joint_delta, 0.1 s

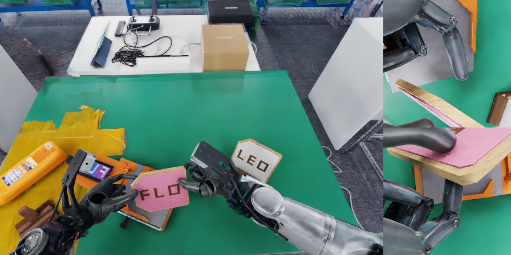R joints -39 -22 68 -85 -37 -9 12, 383 -1 198, -22 93 -28, 92 10 -38, 9, tips 65 132 53, 53 120 138, 33 95 74, 11 104 76, -11 113 68. L joints -9 24 -37 -104 41 19 23, 369 116 195, 21 -98 -2, -89 -20 40, 39, tips 50 -125 94, 3 -141 151, -10 -96 73, -31 -98 75, -50 -97 68. Camera 153 -23 734, 59 -2 -81, -2 -100 1

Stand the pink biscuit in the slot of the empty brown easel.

R500500500500500500500499r500500500 L490473479503478522508497t500500500i500500500m500500500
